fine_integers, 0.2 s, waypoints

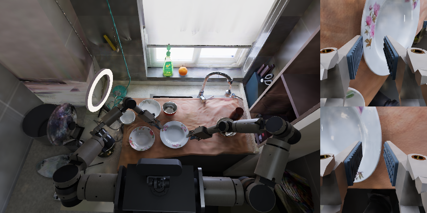R 357 -189 61, 12 47 -88, -25 -84 -48, 26. L 426 16 54, -27 -67 -69, -24 -65 72, 25. Camera -86 -21 1238, 50 3 -87, 3 -100 -2
35734,-18898,6115,-26140,3747,-788,2581,42598,1581,5376,23055,-4196,-1988,2493

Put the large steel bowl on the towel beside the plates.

35737,-19294,7316,-26143,3768,-792,2574,42895,2172,6575,23065,-4181,-1972,2616
